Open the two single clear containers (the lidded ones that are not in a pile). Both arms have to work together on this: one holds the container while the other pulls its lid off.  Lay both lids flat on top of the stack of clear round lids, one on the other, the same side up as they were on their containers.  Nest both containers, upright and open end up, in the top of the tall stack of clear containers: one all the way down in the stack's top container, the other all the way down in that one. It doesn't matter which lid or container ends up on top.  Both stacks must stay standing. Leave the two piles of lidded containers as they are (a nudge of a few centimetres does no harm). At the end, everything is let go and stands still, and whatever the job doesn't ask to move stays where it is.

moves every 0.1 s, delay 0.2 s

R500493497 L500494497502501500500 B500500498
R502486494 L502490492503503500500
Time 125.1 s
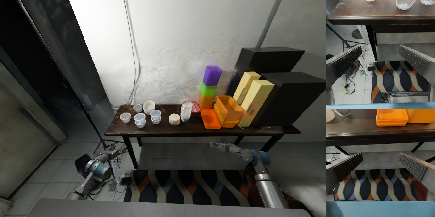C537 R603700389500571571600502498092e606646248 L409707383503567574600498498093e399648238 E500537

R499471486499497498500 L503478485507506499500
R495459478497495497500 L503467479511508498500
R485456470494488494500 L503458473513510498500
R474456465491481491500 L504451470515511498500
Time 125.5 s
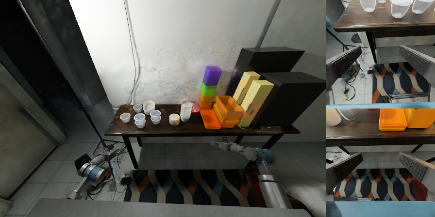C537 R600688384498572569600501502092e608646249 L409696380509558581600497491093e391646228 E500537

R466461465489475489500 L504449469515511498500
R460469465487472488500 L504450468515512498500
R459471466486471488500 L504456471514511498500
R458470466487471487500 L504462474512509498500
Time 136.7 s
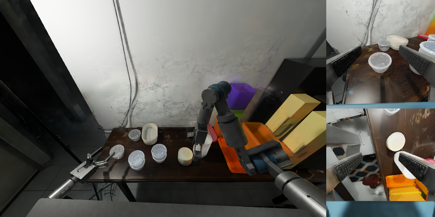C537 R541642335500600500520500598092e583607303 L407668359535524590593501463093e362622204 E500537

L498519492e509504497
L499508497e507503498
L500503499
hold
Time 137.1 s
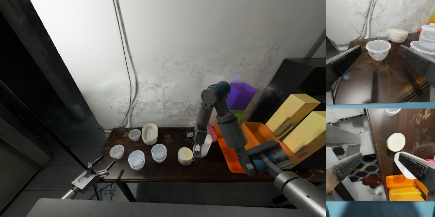C537 R540642335500600500520500598092e582607303 L406681353536525590593500463093e365623202 E500537

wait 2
L500505505
L501511510
L503521519500499500500
L505528526
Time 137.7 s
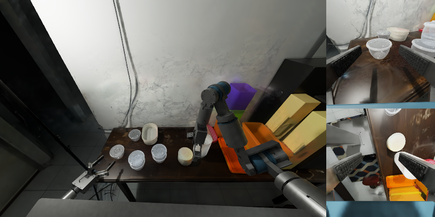C537 R540642335500600500520500598092e582607303 L405683355535525590593501463093e367626205 E500537

L506522527
L507513525
L508508524
L508507524
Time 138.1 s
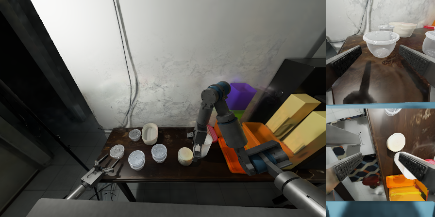C537 R540642335500600500520500598092e582607303 L407693364535525590593501464093e370631214 E500537

L507506520
L506504517
L503502510500500500460
L501500503500500500460
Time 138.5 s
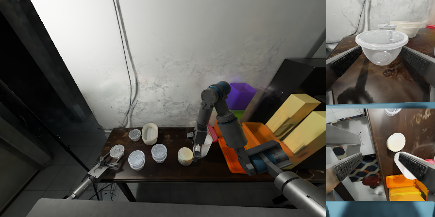C537 R540642335500600500520500598092e582607303 L411695373535525590593501464093e373635222 E500537

L501501500500500500460
L500501500500500500460
L500500500500500500460
hold
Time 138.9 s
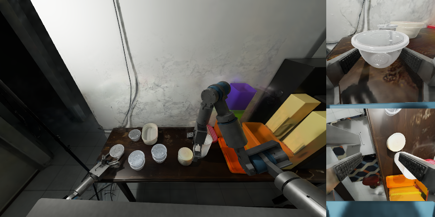C537 R540642335500600500520500598092e582607303 L411695374535524591593501464085e373636223 E500537

R500500501500500500494 L500494499
R500500501500500500494 L499486498
R500500500501500500495 L499468495
L499454493
R500500500500500500504 L507446490500502500490
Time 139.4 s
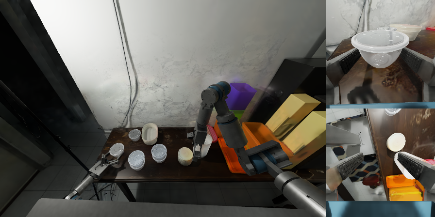C537 R540642335500600501520499598087e582607303 L412688374535524591593500464085e371634221 E500537

L515443487500504500490
L531450485499507500490
L544458485499509500490
L554470485500510500490
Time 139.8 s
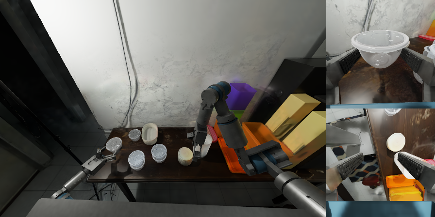C537 R540642335500600501520499598088e582607303 L418664369540524589591500459085e363628215 E500537

L559480486500511501490
L562485487500512500490
L563484488501513500490
L563486488501513501490
